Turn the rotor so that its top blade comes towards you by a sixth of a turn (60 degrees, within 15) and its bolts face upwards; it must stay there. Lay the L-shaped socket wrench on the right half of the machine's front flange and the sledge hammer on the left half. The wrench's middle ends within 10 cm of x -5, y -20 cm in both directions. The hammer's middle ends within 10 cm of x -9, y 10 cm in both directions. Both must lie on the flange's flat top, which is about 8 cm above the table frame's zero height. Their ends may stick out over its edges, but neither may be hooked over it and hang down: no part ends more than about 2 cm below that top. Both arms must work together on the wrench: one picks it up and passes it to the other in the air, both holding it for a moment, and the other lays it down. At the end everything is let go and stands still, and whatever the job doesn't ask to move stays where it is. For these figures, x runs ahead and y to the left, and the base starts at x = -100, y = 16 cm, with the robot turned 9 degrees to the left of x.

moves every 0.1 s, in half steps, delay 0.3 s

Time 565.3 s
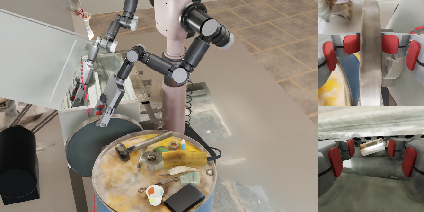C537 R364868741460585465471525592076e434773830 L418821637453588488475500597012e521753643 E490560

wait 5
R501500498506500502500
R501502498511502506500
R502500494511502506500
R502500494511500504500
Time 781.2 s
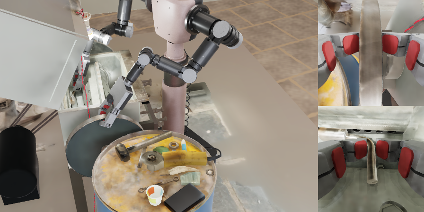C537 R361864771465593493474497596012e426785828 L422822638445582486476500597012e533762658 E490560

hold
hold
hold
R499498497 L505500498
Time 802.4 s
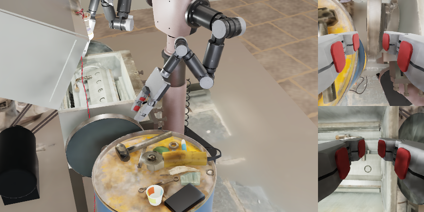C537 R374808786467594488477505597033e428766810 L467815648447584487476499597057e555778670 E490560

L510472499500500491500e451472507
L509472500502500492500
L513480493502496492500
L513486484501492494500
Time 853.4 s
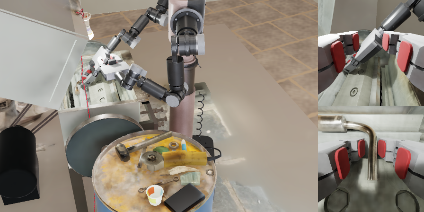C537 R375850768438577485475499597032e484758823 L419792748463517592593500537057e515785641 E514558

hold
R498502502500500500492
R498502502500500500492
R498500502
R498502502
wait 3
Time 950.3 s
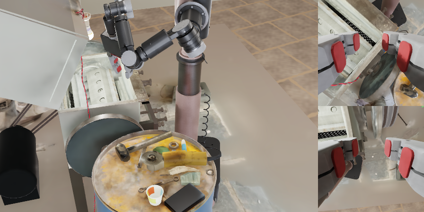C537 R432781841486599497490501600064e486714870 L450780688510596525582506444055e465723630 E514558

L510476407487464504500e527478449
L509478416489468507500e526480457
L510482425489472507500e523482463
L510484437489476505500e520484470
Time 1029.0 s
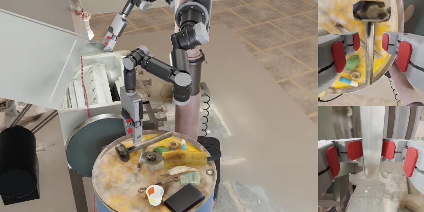C537 R402833845449585487476500597016e508749886 L465816606500600501451500587055e521726587 E514558

R475480493500500500505
R476482495500500498500
R476484495
R482486496
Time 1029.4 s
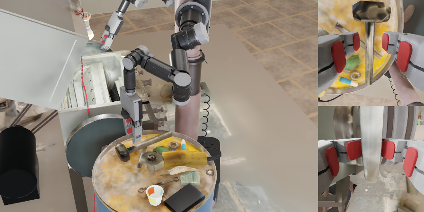C537 R398830844451586488476500597015e503745883 L465816606500600501452500588055e520726587 E514558

R484488496
R482490496500498498500
R484490496500498498505e480474487
R489490494
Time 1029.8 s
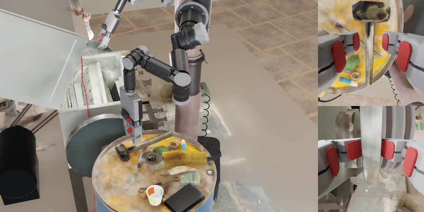C537 R394827843452587488476500597016e499742880 L465816606500600501452500588055e520726587 E514558

R490492499
R488494496502500498500
R486494496
R487490494
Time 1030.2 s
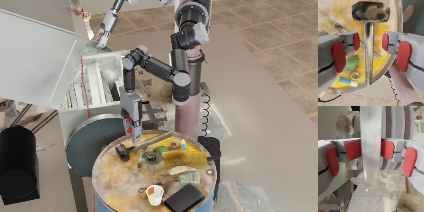C537 R391825842453587488476501597016e496739878 L465816606500600501452500588055e520726587 E514558

R490492497
R490494497
R490494497
R490496499
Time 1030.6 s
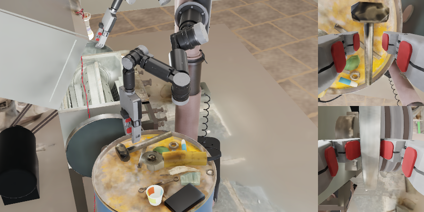C537 R390825842454588489476500597016e494737875 L464816607500600501452500588055e519726587 E514558

R492496499500500498500
R492494497e489484491
R490494497
R492496497
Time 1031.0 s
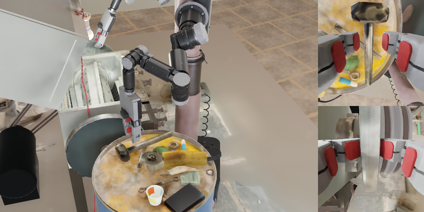C537 R388824842454588489476500597015e493735874 L464816607500600501452500588055e519726587 E514558

R494496497
R494496499
R494496497
R494496497
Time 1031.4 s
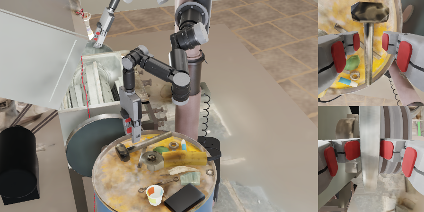C537 R387824841454588489476500597015e491733872 L464816607500600501452500588055e519726587 E514558

R494496499
R494496497
R492496497
R492498497
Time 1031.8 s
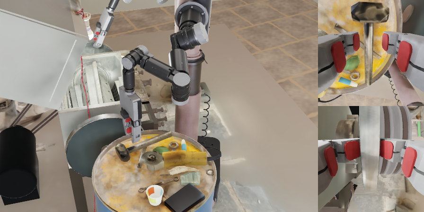C537 R386823841455588489476500597015e491733871 L464816607500600501452500588055e519726587 E514558

R494498497
R496496498
Re493488493
Re493490495
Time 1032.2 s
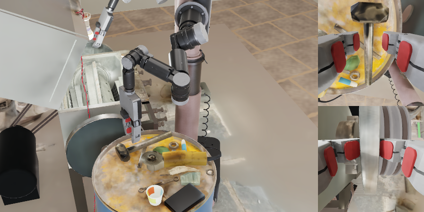C537 R385823841454588489476500597015e490732870 L464816607500600501452500588055e519726587 E514558

Re495494491
Re495494491
Re495494491
Re495494491
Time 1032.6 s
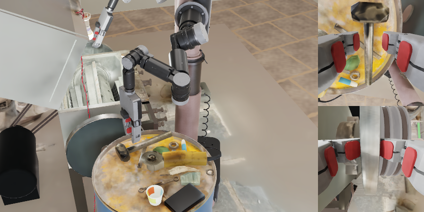C537 R385823841454588489476500597016e490731870 L464816607500600501452500588055e519726587 E514558

R500496500500500498511e495492495
R502494500500500498511e496494498
R502490498500500500514
R504490501500500500517
R504492503500500500518
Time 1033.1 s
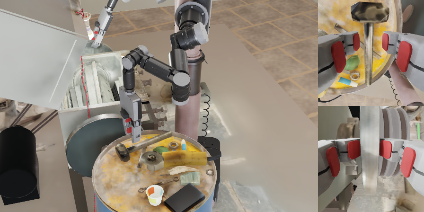C537 R384822841454588489476500597022e490731870 L464816607500600501452500588055e519726587 E514558

R504494501500500500520
R502496500500500500516
R500500500500500500512
hold
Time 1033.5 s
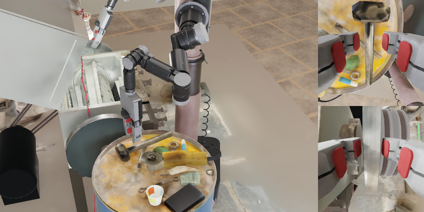C537 R385820840454588488476500597047e489730871 L465816606500600501452500588055e520726587 E514558

hold
hold
hold
hold
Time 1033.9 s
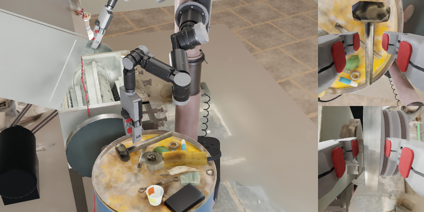C537 R385819840454588488475500597062e489731871 L465816606500600501452500588055e520726587 E514558

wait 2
R508502503
R513502506
R521506507500500502500
R525508507
R527512510500500502500
R521508507
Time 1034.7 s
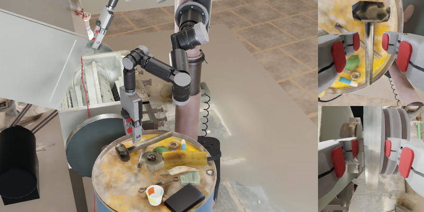C537 R387820840454588488475500597063e491732874 L465816606500600501452500588055e520726587 E514558

R523510507499500504500
R523512507e529530522
R527516508
R522512505500500502500
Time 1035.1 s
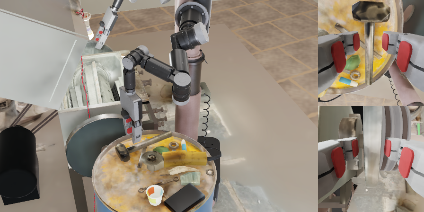C537 R392822841452587488476500597063e496737880 L465816606500600501452500588055e520726587 E514558

R519512507
R523516507498500502500
R523514507497500504500
R521514507
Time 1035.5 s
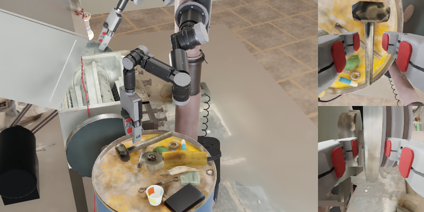C537 R397825843450586488475500597063e501742884 L465816606500600501452500588055e520726587 E514558

R519516507
R520516505500500502500e528526506
R522518505e533530506
R520518505500500502500
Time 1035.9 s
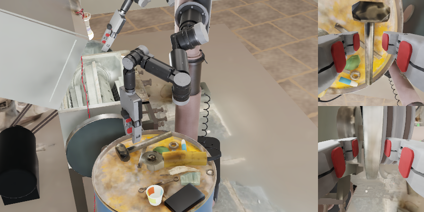C537 R401828844449585487475501597063e507745888 L465816606500600501452500588055e520726587 E514558

R518516504
R520520505499500504500
R520520505
R520520505
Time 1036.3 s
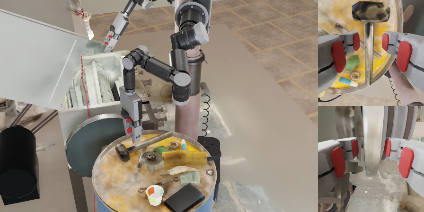C537 R405831845447584486475500597063e512749889 L465816606500600501452500588055e520726587 E514558

R516518504498500502500
R515520506
R519524507500500502500
R516518504
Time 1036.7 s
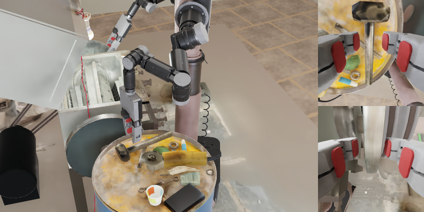C537 R409835846446583486475500597063e517753890 L465816606500600501452500588055e520726587 E514558

R516520504500500502500
R514522504
R516526504500502502500
R512520504
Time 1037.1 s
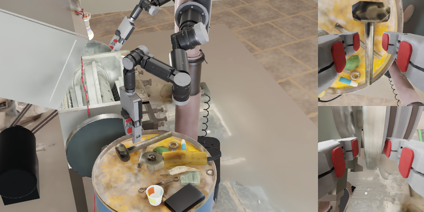C537 R412840847444581485475500597063e523756892 L465816606500600501452500588055e520726587 E514558

R512520504500500502500
R510520503
R512522504500500502500
R508516501
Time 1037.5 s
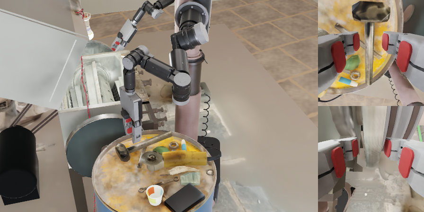C537 R414844847442580485476500597063e528758892 L465816606500600501452500588055e520726587 E514558

R508516501
R506510503498500502500
R504508503
R506512503
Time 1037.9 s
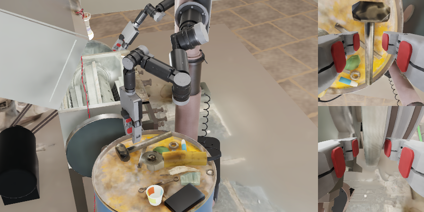C537 R416848848441579485475500597063e531760891 L465816606500600501452500588055e520726587 E514558

R504510501
R504510501
R502508500500500502500
R502506500
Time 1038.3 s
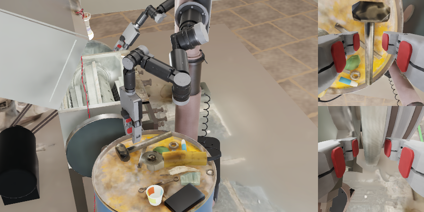C537 R417850848440579484475501597063e533761891 L465816606500600501452500588055e520726587 E514558

R504508501
R502506502
R502504500
R502504500
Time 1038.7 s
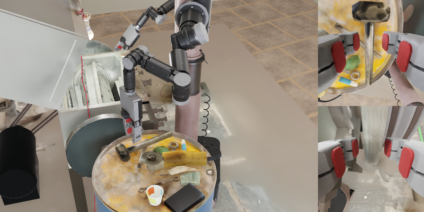C537 R418852848440578484475500597063e534762890 L465816606500600501452500588055e520726587 E514558

R502502500500500502489
R500500500500500502489
hold
hold
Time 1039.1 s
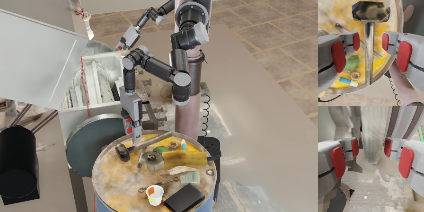C537 R418853848440578484475500597063e535763890 L465816606500600501452500588055e520726587 E514558

hold
hold
hold
hold
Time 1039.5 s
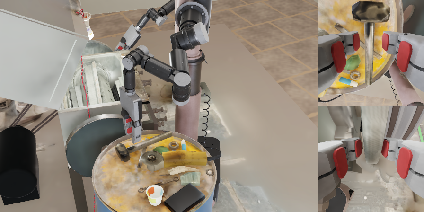C537 R418853848439578484475500597050e536763890 L465816606500600501452500588055e520726587 E514558

R500498500500500500494
R500498500500500500494
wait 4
R500500500500500500496
hold
R500500500500500500509
hold
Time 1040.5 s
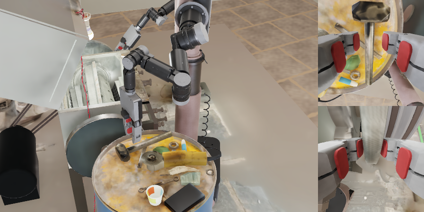C537 R418853849439578484476500597041e536763890 L465816606500600501452500588055e520726587 E514558

R500500500500500500495
R498500500500500500495
R500502502500500500509
R500502502
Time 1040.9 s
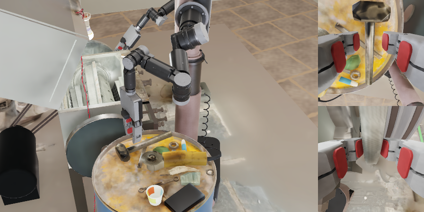C537 R418854849439578484476500597035e535763889 L465816606500600501452500588055e520726587 E514558

R500502500500500500494
R498502500
R498502502502500500507
R500502502
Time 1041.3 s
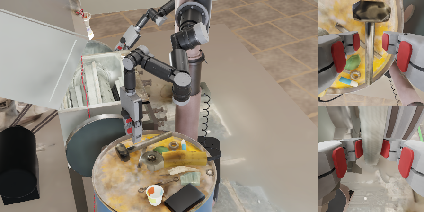C537 R417853849439577484476500597032e535763889 L465816606500600501452500588055e520726587 E514558

R498502500500500500496
R498502500
R498502500
R498502502500500500506
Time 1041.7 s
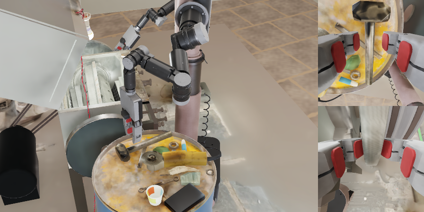C537 R417854848439577485476500597024e535764889 L465816606500600501452500588055e520726587 E514558

R500502502500500500496
R500502502
R500502500
R500502500500500500506
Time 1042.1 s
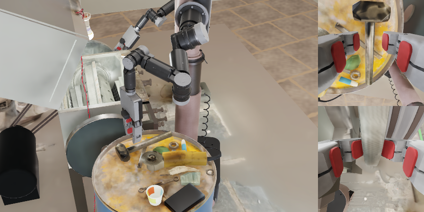C537 R416855848439577484476500597020e534764888 L465816606500600501452500587055e520726587 E514558

R500500502500500500505
L498498502
L498498502
R502500502500500500505
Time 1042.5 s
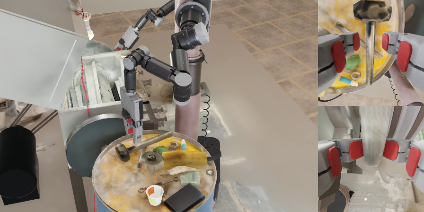C537 R416855848439578484476500597015e533764888 L466816606500600501451500587055e521726587 E514558

R502500502500500500505
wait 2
R502498502
R500494502
R498490502
R498488502500500498500
R498486500502500498505
R494480501502500498505
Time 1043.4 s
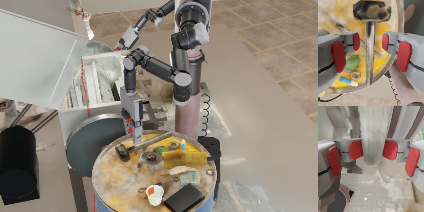C537 R416855848439578484476501597016e533764888 L465816606500600501451500587055e521726587 E514558

R494478499500500498505 L496500501
R492474499500498498506
R492474499500500498505
R488474500502500500505
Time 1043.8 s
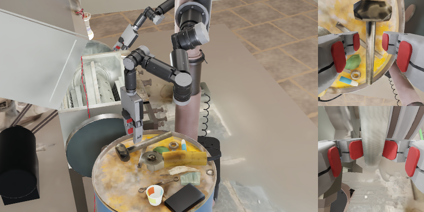C537 R415852848441579485476501597016e530762889 L466817606500600501451500587055e521726587 E514558

R490476499502500498506
R490476501
R488476500500498498500
R488478498
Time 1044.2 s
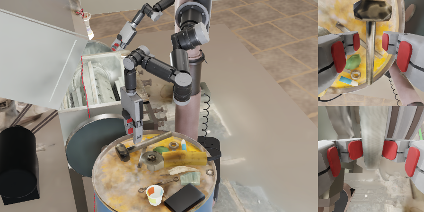C537 R413847847442580486476500597016e526759890 L466817606500600501451500587055e521726587 E514558

R486476498502500498500
R486476498
R484476498500500498500
R484478498500500498505
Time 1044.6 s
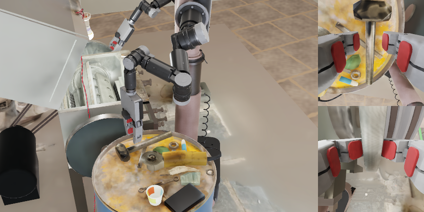C537 R411843847444582486476500597016e522756890 L466817606500600501451500587055e521726587 E514558

R482476498500498498505
R482478498
R482478498
R482478496502500498500
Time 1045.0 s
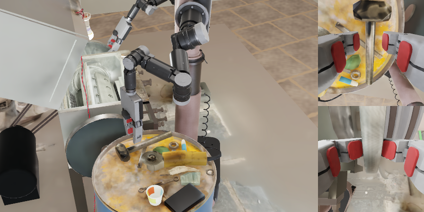C537 R408839846446583486476501597016e517754889 L465817606500600501451500587055e521726587 E514558

R480478495
R478478495
R480480495500500498500
R478480495
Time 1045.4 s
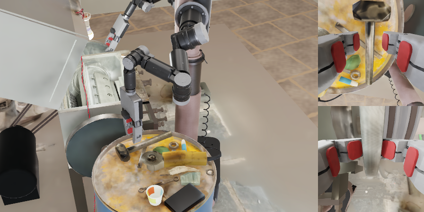C537 R405835845448584487476500597016e512751888 L465817606500600501452500587055e520726587 E514558

R477480493500500498500
R479482493
R476482495500500498500
R476482495
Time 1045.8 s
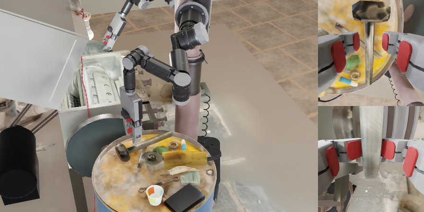C537 R401831845449585487476500597015e507748886 L465817606500600501452500588055e520726587 E514558

R477482493500500498500
R477486493
R477484493
R484490496500500498500
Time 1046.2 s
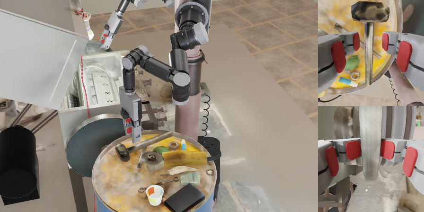C537 R397828844451586488476500597015e502744882 L464817607500600501452500588055e519726587 E514558

R486492496
R483490494
R484492496
R490494497
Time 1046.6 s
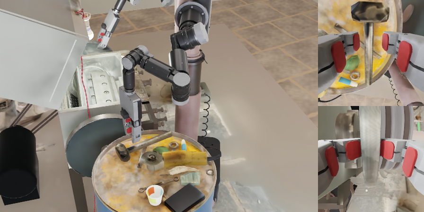C537 R393826843452587488476500597015e498741879 L464817607500600501452500588055e519726587 E514558

R490494497500500498500e487482494
R488494496e485478492
R488492497
R490494497
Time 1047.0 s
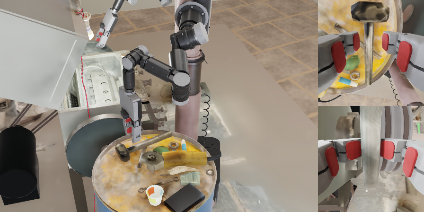C537 R391825842453587488476501597015e496739877 L464817607500600501452500588055e519726587 E514558

R490496497
R490496497
R490496497500500498500
R490496497
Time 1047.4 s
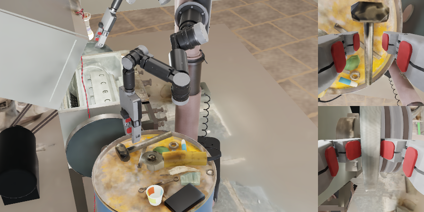C537 R389824842453588488476500597015e494736875 L464817607500600501452500588055e519726587 E514558

R492494497
R494496497
R492498497
R492498497
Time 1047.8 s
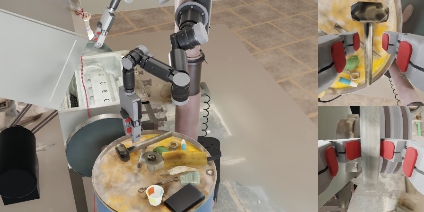C537 R388823841454588488476500597015e492734873 L464817607500600501452500588055e519726587 E514558

R494496497
R494496497
R494498497
R494498497
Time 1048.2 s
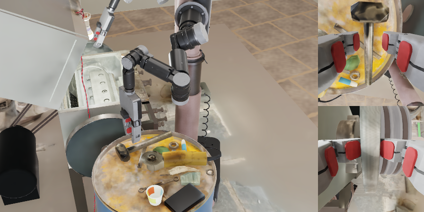C537 R387823841454588488476500597015e491733872 L464817607500600501452500588055e519726587 E514558

R494498497
R494498497500500498500
R494498497e491486491
R494496497
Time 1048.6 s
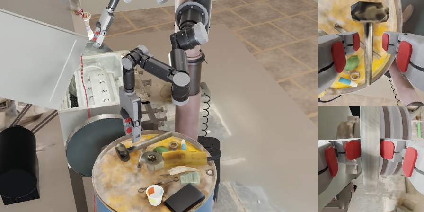C537 R386823841454588488476500597015e491733871 L464817607500600501452500588055e519726587 E514558

R494496499
R496498498
hold
hold
